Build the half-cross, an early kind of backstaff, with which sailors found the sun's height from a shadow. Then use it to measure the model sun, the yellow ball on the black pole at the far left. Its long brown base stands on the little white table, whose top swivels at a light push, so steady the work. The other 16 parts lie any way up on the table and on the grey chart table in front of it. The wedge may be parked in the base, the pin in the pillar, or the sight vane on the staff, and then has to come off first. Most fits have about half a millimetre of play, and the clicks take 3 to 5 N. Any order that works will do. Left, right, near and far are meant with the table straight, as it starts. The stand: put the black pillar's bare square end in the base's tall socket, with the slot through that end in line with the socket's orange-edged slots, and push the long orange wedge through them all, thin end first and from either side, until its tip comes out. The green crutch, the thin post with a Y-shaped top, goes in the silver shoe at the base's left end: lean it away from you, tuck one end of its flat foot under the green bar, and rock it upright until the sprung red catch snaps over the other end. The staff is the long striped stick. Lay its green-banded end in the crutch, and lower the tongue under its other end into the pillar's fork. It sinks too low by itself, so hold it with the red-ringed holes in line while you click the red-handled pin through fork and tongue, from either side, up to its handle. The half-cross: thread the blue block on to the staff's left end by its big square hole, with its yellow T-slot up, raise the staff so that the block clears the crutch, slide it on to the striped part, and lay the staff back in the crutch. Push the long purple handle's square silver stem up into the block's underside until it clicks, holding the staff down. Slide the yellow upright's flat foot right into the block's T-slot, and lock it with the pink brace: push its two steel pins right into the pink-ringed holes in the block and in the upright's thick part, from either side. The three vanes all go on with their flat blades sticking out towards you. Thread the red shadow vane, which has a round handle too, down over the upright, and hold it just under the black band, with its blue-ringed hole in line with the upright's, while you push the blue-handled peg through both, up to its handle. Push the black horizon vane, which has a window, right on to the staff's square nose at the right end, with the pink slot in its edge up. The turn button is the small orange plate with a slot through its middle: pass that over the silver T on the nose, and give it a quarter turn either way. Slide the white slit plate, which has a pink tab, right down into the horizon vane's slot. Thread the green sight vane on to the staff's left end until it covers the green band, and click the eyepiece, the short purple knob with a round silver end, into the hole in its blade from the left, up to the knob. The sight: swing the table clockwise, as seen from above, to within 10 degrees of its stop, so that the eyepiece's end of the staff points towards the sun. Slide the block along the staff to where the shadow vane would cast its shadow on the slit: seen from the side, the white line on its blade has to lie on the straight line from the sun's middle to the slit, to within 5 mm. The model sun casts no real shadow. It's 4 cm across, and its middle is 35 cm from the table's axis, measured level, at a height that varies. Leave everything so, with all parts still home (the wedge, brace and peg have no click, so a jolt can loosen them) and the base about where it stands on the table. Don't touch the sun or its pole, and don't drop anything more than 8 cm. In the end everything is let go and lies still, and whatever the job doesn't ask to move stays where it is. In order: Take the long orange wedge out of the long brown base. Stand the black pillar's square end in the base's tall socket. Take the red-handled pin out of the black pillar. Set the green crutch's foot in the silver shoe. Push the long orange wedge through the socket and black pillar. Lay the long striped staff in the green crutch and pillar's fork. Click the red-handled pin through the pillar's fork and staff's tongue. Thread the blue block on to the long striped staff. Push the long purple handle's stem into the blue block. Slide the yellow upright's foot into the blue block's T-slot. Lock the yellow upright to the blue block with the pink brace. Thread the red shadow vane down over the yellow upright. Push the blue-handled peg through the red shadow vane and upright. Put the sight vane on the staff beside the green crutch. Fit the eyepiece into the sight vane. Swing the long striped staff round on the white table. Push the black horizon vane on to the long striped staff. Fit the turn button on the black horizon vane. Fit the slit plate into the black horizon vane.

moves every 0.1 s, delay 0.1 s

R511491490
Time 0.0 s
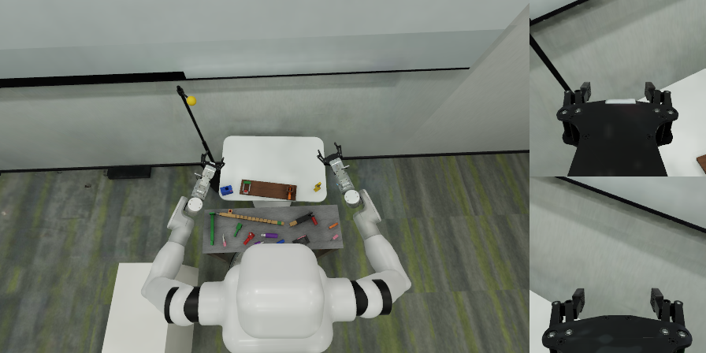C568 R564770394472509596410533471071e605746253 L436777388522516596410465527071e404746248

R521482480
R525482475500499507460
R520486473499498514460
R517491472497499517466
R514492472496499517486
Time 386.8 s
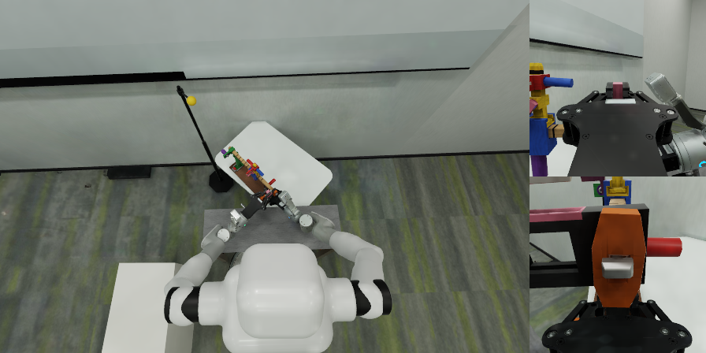C568 R496821360434526570427500432024e585751274 L498782346570471566431500573011e421755248

hold
hold
hold
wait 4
L499502501499501500490
L499505501498502500490
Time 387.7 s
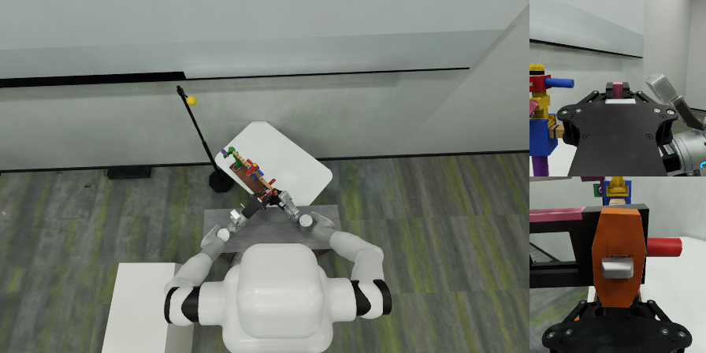C568 R496821360434526570427500432024e585751274 L497782346569471566431500573012e421755248

L501506500
L502505499
L502504499
L502503500e509504497
L502503500e511504496
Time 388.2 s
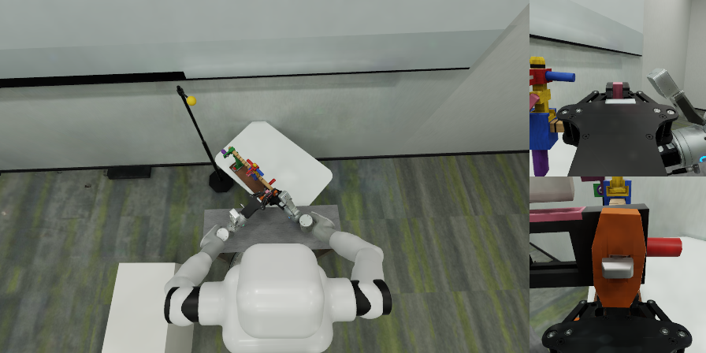C568 R496821360434526570427500432024e585751274 L498784346571472564433500574012e421755248

L499504501
L499506500
L500505499
L501505500
L501506500
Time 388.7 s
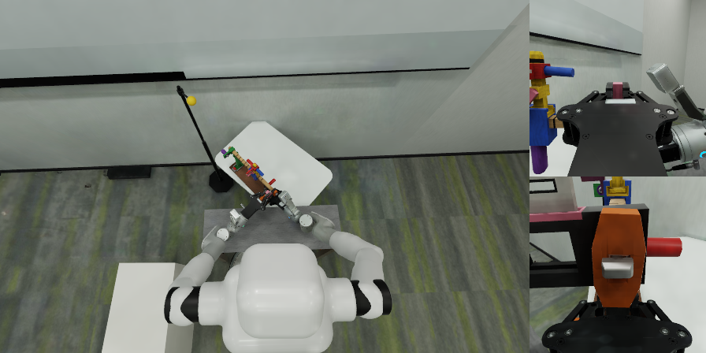C568 R496821360434526570427500432024e585751274 L497786346570472565432501574012e425756248

L501507500e512503500
L501508499e513504499
L500507500
L500508500
L500507500
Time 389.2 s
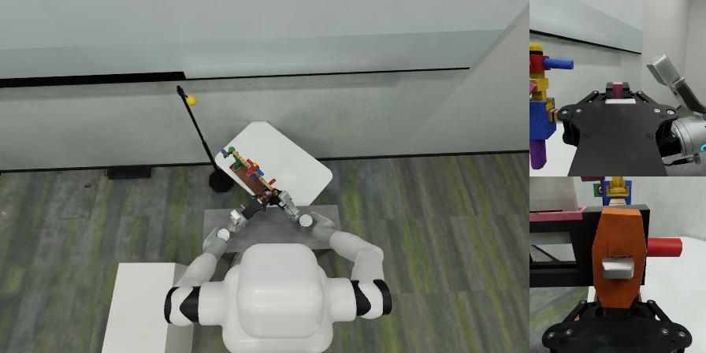C568 R496821360434526570427500432024e585751274 L497789346570472565432501574012e428757248

L501506500
L501506500
L501507500e513502502
L502505500e513503500
L500505501
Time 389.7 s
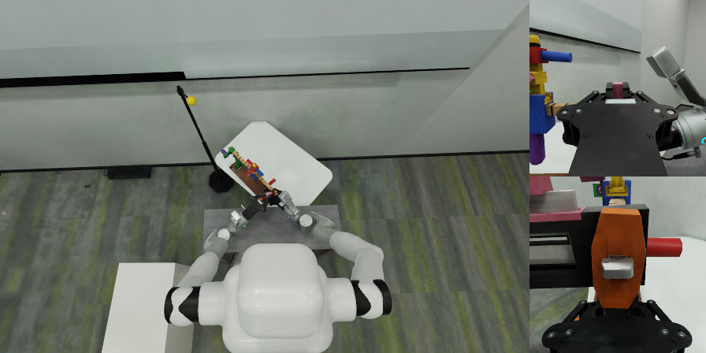C568 R496821360434526571427500432024e585751274 L498792346571471564433500574012e432758250

L500507500
L500504500
hold
hold
hold
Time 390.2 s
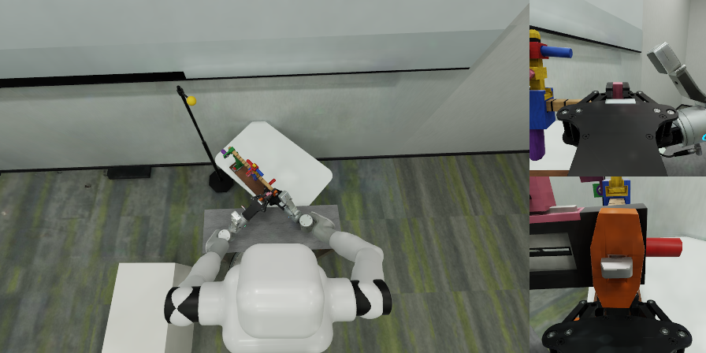C568 R496821360434526571427500432024e585751274 L497793346571471565433501574012e433758250

L500501500500500500515
L500501500500500500515
L501501500500500500513
hold
hold
hold
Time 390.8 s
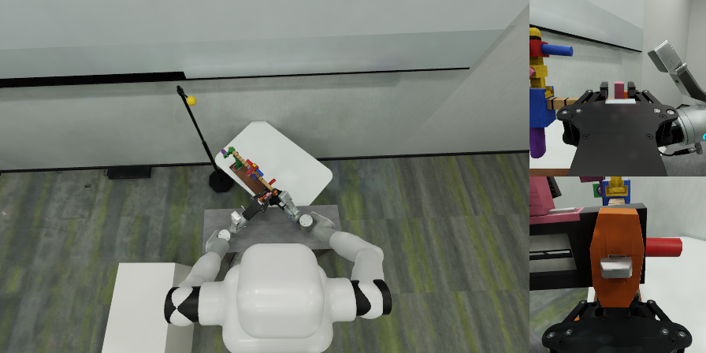C568 R496821360434526571427500432024e585751274 L497793346570471565432501574025e433758249

hold
L489503491
L478507481
L481509483
L486512488494499506500
L484515490490499512500
L480522491488499514500e477495467
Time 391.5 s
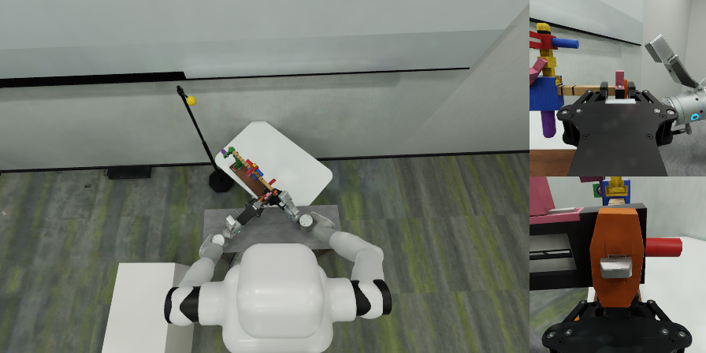C568 R496821360434526571427500432024e585751274 L489799340572483567432500573025e427757243

L485525496488499513500e486496477
L485529504489497512500
L488532507489498513500
L494520505493499508500
L497518507493500507500
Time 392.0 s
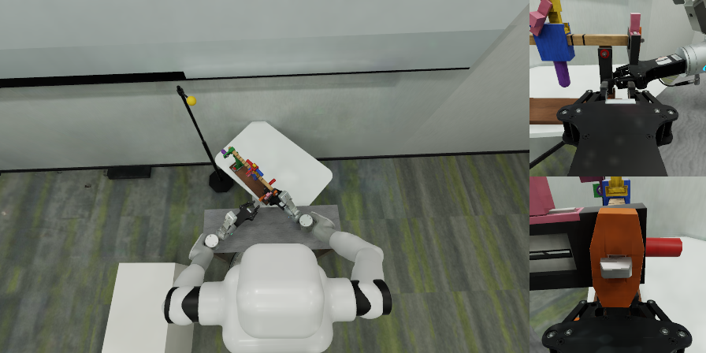C568 R496821360434526571427500432024e585751274 L483813341571512569430500572025e420755237

L499526509491500510500
L498520510493500509500
L501515509495500507500
L502514508495499506500
L504512507495499505500
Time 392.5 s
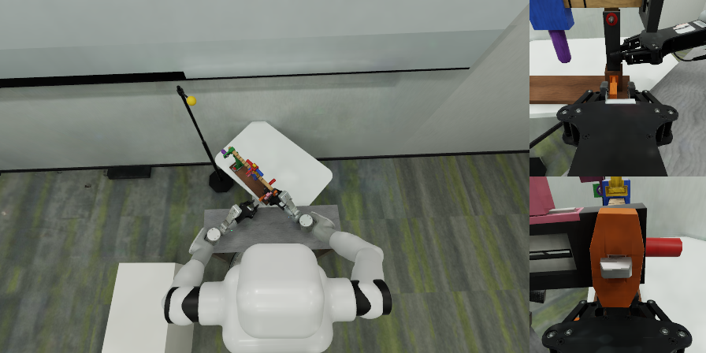C568 R496821360434526571427500432024e585751274 L482824345568531567430499571025e419755240

L504510506495500505500
L503506506497500504500
L502503504
L503504503498500502500
L503506503497500503500
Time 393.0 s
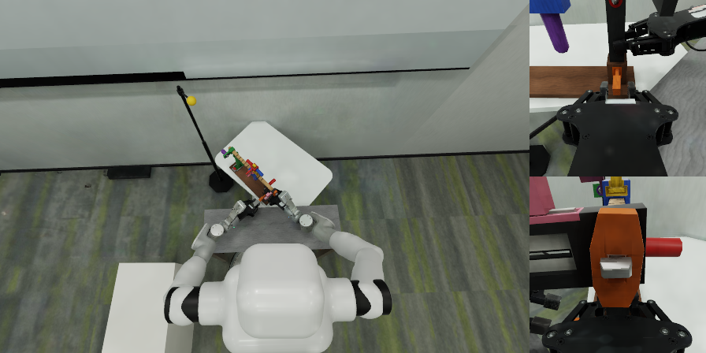C568 R496821360434526571427500432024e585751274 L483828347565539565430499571025e420756242

L505504505497500504500
L505503505497500504500
L504500503
L502499501
hold
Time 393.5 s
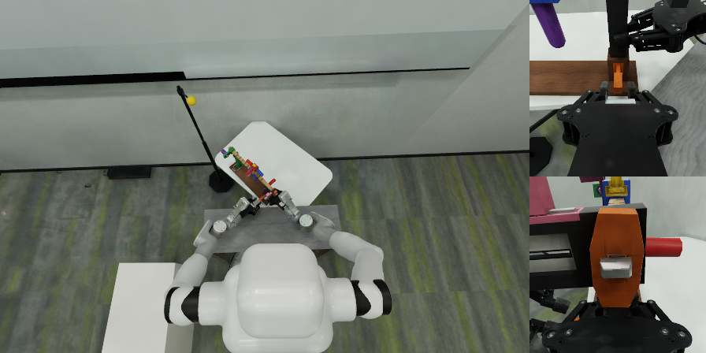C568 R496821360434526571427500432024e585751274 L484830349563545564430498571025e421756244

hold
L505504504499499501500
L509507507498499501500
L510507508498500501500
L504505505
L503503504
